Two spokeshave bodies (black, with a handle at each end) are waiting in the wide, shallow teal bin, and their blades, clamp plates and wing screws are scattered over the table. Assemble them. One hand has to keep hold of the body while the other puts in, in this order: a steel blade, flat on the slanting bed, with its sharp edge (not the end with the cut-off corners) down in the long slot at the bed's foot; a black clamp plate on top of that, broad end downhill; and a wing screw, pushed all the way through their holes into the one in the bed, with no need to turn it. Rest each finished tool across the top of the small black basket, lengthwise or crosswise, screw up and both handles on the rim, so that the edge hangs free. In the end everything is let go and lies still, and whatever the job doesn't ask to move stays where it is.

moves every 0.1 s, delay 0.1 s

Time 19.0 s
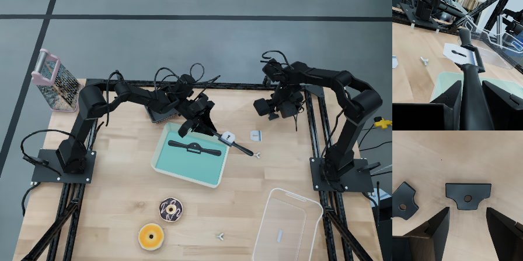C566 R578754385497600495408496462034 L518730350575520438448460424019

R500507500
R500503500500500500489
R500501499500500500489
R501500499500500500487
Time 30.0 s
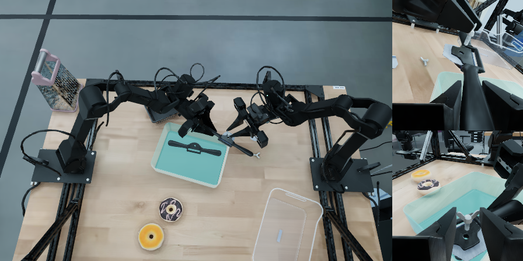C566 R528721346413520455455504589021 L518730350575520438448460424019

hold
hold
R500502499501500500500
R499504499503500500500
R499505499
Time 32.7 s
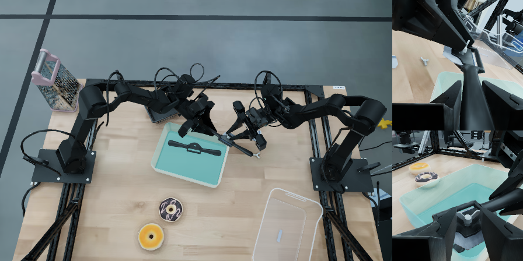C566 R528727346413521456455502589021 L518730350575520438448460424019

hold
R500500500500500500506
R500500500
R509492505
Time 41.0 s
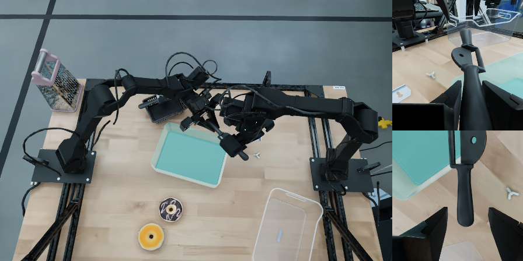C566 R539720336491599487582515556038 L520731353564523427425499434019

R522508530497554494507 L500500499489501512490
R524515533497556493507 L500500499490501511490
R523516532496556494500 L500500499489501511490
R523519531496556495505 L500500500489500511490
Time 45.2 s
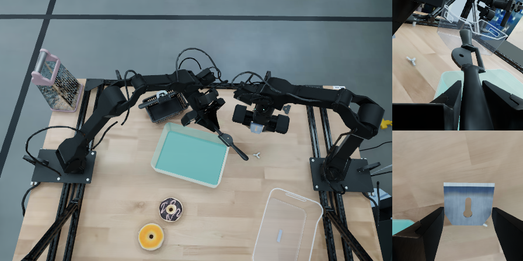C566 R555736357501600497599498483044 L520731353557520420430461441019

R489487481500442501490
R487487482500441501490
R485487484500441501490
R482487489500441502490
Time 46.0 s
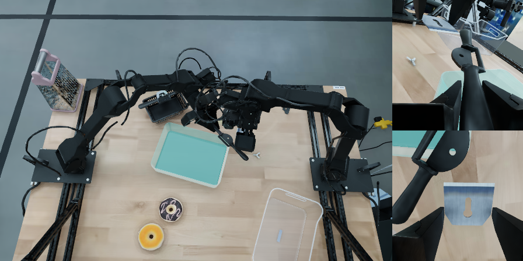C566 R541725348502600495510505599044 L520731353557520420430461441019

R476491504500446503490
R483500504500454502490
R490508502500461502490
R497508500500480501490
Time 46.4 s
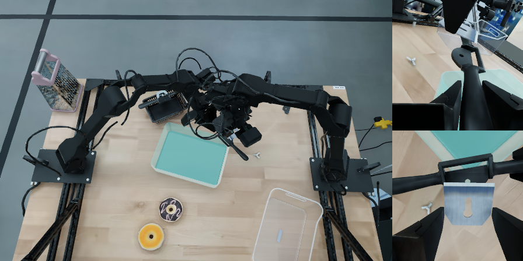C566 R533725350501600494439505579044 L520731353557520420430461441019

R499503500500494500490
hold
hold
hold
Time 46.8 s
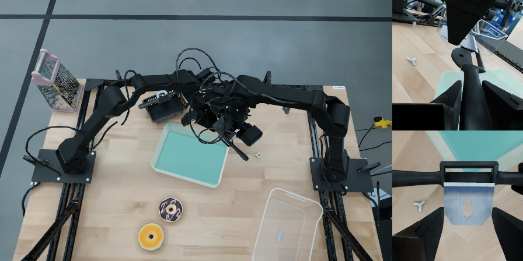C566 R533725350501600494435505575044 L520731353557520420430461441019

hold
R501503501501499499490
R502507503502498499490
R501508501
R499507499
R498506498
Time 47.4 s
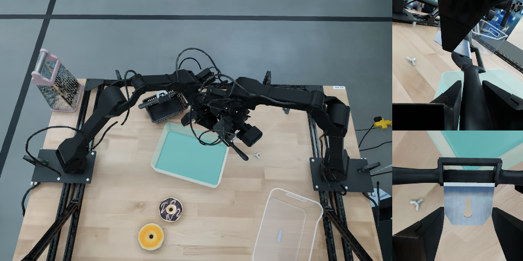C566 R533728350503600496433505574044 L520731353557520420430461441019

R498506498
R497504498
R497504497
R497503497
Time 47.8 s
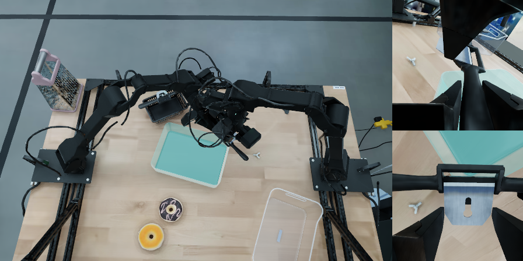C566 R533730349502600496433505574044 L520731353557520420430461441019

R497501497
R496500496
R496500497
R498500498
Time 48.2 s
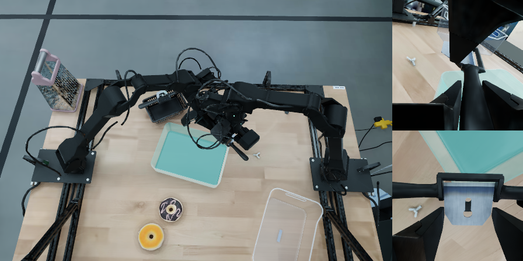C566 R531730348502600496433505574044 L520731353556520420430461441019

hold
hold
hold
hold
R500500500500500500514
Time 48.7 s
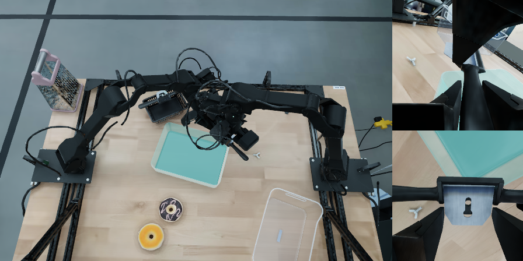C566 R531730348502600496433505574044 L520731353557520420430461441019

hold
R500500500500500500508
hold
R500495500
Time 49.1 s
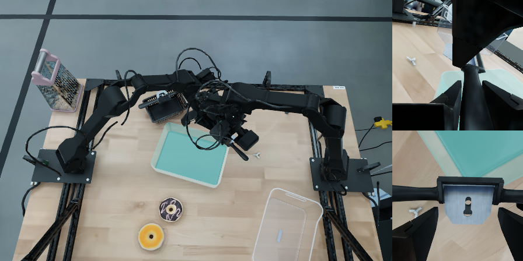C566 R531730348502600496433505574054 L520731353556520420430461441019

R500491500
R507486503500517499500
R514485506500534499500
R525494511500548499495
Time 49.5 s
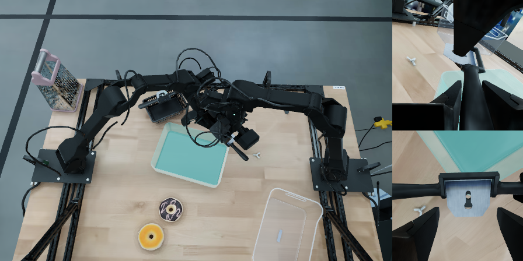C566 R532726348503600496444505582054 L520731353556520420430461441019

R534504513500553499495
R537510515500555498494
R536511515500556499500
R535511516499556499500
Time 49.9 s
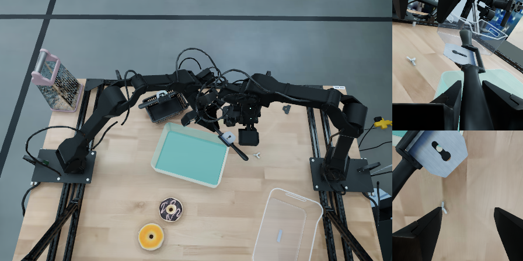C566 R547728354502600496524503597047 L520731353556520420430461441019

R534511516499555499500
R532511517500555499500
R531511518500555499500
R530511520500556500494
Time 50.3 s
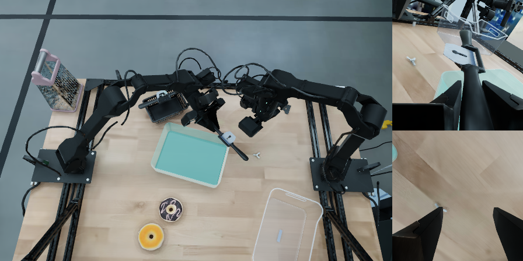C566 R559731360502600496579501561047 L520731353556520420430461441019

R529511521500556500494
R527511522500556500494
R526511523499556499500
R524510525500555500495
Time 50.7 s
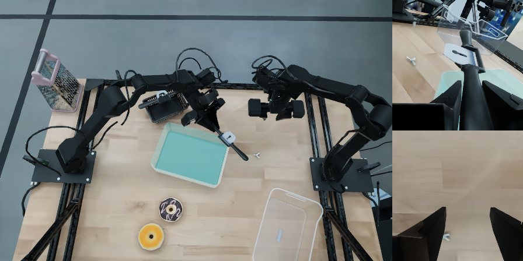C566 R570735369501600496599499487040 L520731353556520420430461441019

R523510526500555500500
R523511527500556500500
R522511528500556500500
R522512527499555500500
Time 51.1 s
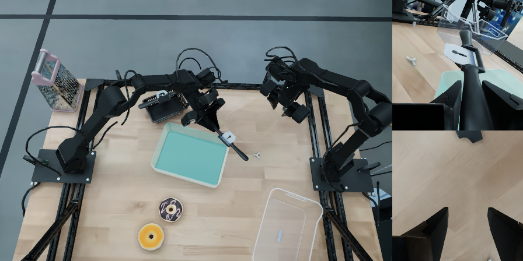C566 R580739379500600497562498421036 L520731353556520420430461441019

R522512528499554500500
R519512526500551500500
R517514523500547500500
R511516515500538500500
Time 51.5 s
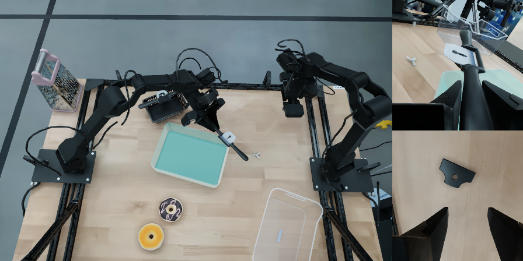C566 R588745389500600497493498400036 L520731353556520420430461441019

R507518509500531500500
R502512504500516500500
R501505501500506500500
hold
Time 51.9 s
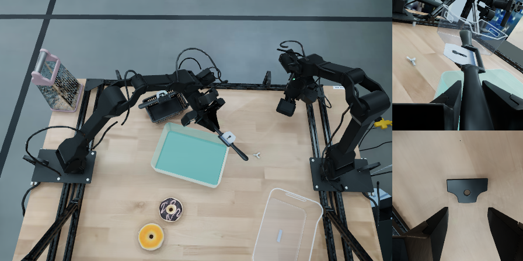C566 R591750393500600499458499409036 L520731353556520420430461441019

hold
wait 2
R500503500
R499506500501498500500
R499507501501498500495
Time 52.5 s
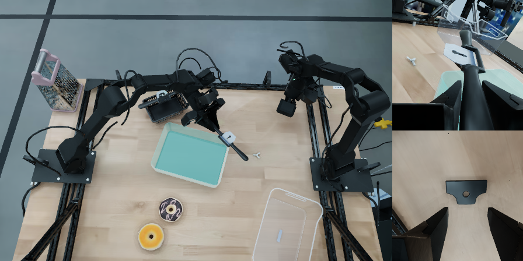C566 R591751392500600498459499409036 L520731353556520420430461441019

R499508501500498500495
R499509500
R500510500
R500509500
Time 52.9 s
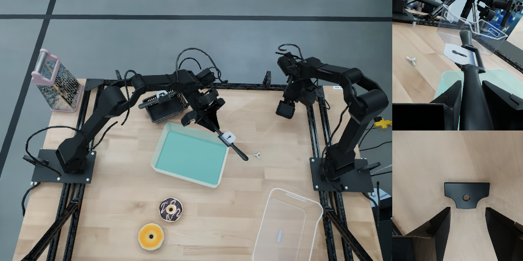C566 R591754392500600498461499408032 L520731353556520420430461441019

R500506500
R500503500500500500491
R500501500500500500491
R500500500500500500488
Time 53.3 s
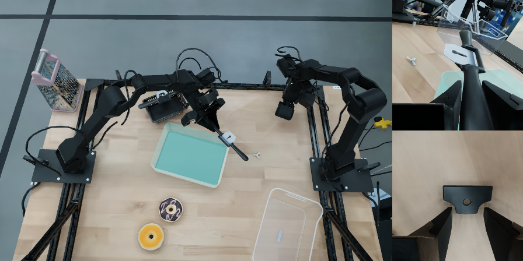C566 R591756392500600499461499408027 L520731353556520420430461441019

R500500500500500500493
R500500500500500500490
R500500500500500500490
R500496500500500500490
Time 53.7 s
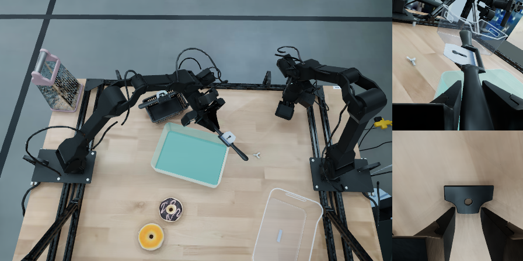C566 R591756392500600499461499408023 L520731353556520420430461441019

R500493500
R493489490500479500490
R485486480501458500490
R479485473501444500490
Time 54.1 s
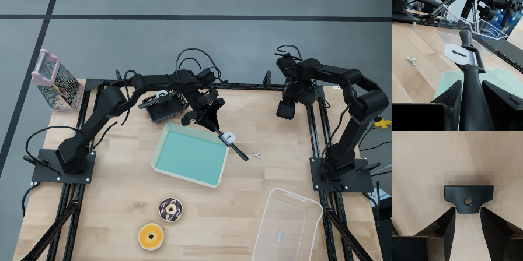C566 R588752389500600499487499401023 L520731353556520420430461441019

R479485472500442500490
R479485472500442500490
R480484472501441499490
R479484473501441500490
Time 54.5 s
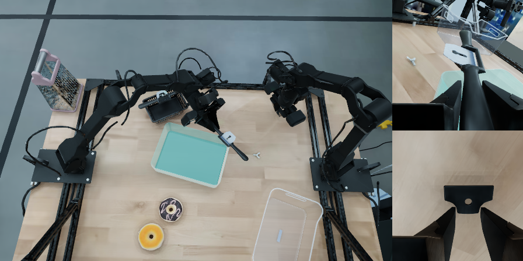C566 R580747379500600498555499417023 L520731353556520420430461441019

R478484474501441500490
R476484476501441500490
R475484478501441500490
R474484479501441500490
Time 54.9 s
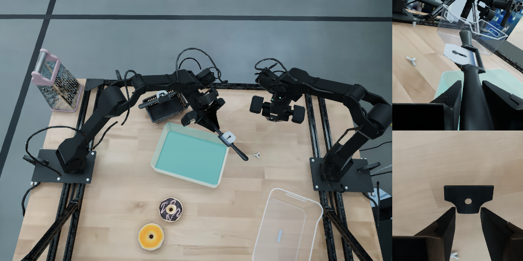C566 R571741369500600497599499484023 L520731353556520420430461441019

R473484480501441500490
R471484481501441500490
R470484482501441500490
R468483484501441501490
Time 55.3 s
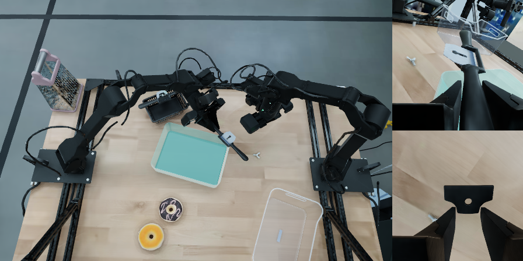C566 R558734360501600497572501570023 L520731353556520420430461441019

R467484485501440501490
R466484486501440501490
R465484486501441500490
R466485487501444500490
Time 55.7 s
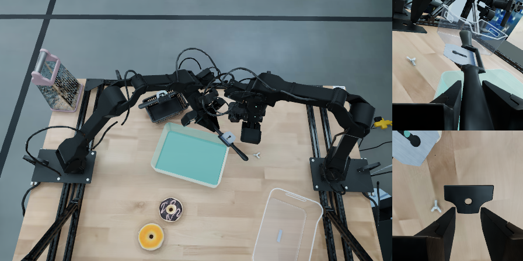C566 R544728355501600498497502600023 L520731353556520420430461441019

R468487487501447501490
R477496491501457501490
R484505494501464501490
R493506497500481500490
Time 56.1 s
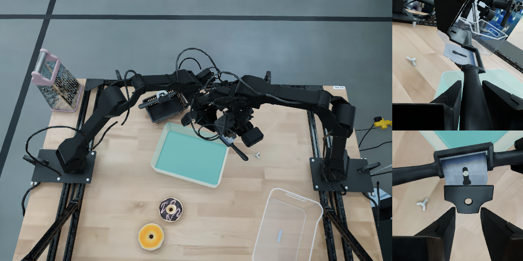C566 R535725351502600498443503582023 L520731353556520420430461441019

R497502499500494500490
hold
hold
hold
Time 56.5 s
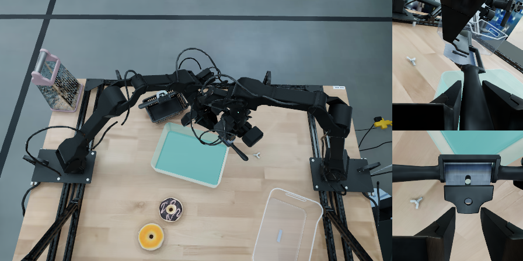C566 R534727350502600498434503575023 L520731353556520420430461441019

R497501497500500501490
R494502495500501503490
R494504495
R495504496
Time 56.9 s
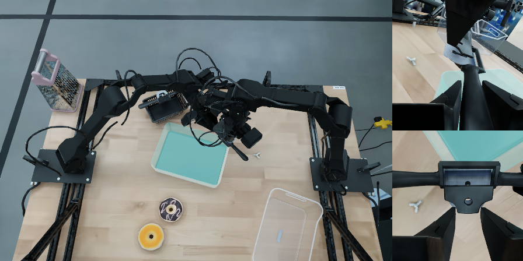C566 R533727349500600498434502575023 L520731353556520420430461441019

R497504497
R498506498
R499505499
R500504500
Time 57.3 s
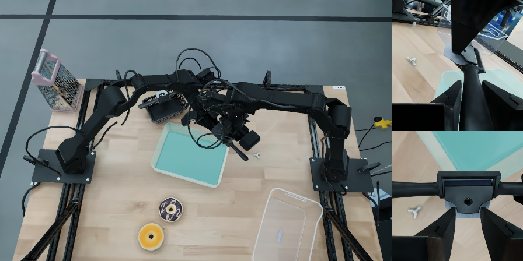C566 R531729348499600498435501576023 L520731353556520420430461441019

hold
hold
hold
hold
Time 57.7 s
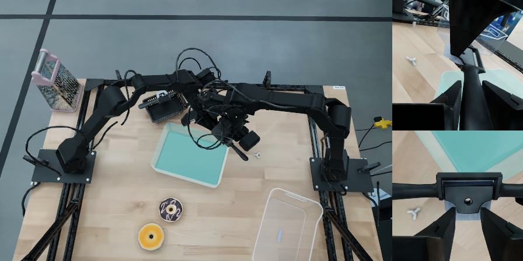C566 R531730348499600498435501576023 L520731353557520420430461441019

R500500500499500499514
hold
R500499500500500500506
hold
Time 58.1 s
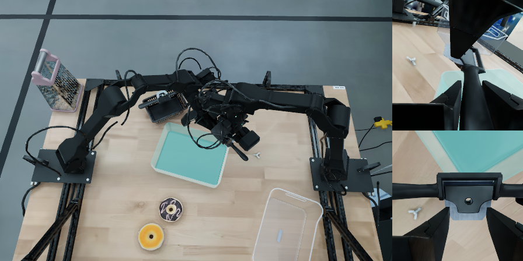C566 R531730348500600497435502576034 L520731353557520420430461441019

R500495500
R500490500
R503485499500522500500
R506484498499544500500
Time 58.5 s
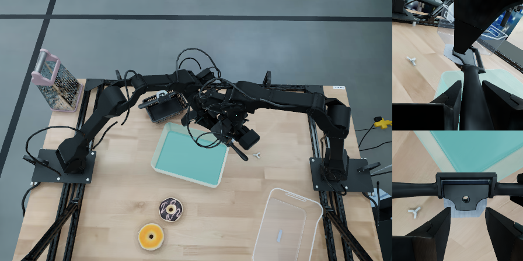C566 R531727348499600498438502578032 L520731353557520420430461441019

R514491495498555500500
R519498494499555501500
R522504492498555501500
R521506493498555502500
